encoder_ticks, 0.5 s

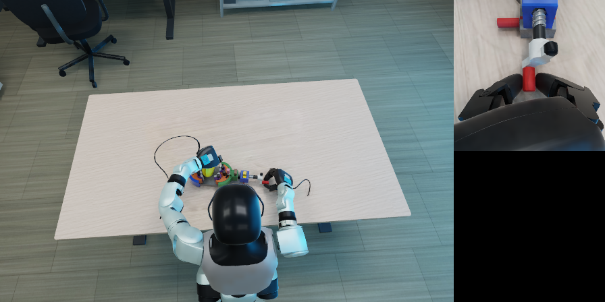R joints -18 -8 -8 11 -48 15 14, 301 -144 25, 10 63 -77, 99 -16 -1, 13, tips -10 72 124, -9 93 122, -47 42 56. L joints -67 39 -52 44 77 -29 27, 397 104 83, 42 11 -90, 17 -98 -4, 29, tips 11 62 126, 12 99 130, 46 40 54. Camera -112 27 1105, 47 -1 -88, -5 -100 -2
1846,1953,1961,2168,1500,2217,2210,13,-10,72,124,-9,93,122,-47,42,56,1286,2488,1454,2548,2919,1714,2360,29,11,62,126,12,99,130,46,40,54

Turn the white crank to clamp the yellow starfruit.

1846,1953,1961,2168,1500,2217,2210,0,-10,72,124,-9,93,122,-47,42,55,1291,2472,1441,2580,2934,1725,2385,26,11,61,126,12,100,130,46,40,54
